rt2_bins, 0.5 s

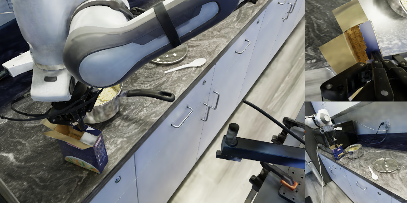R 605 375 143, -1 -1 -100, -21 -98 1, 0. Camera 226 634 699, 38 -55 -75, -83 -56 0

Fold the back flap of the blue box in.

0 132 125 136 141 130 126 255
